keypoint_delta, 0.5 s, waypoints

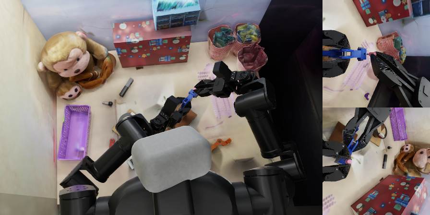R 131 1052 482, -68 70 22, 31 -1 95, 11. L 92 1104 446, 55 51 66, 76 1 -65, 20. Camera 1266, -2 93 35, 100 2 0

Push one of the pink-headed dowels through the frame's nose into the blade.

R497501499503500509497501489 L500500500484500513515500487
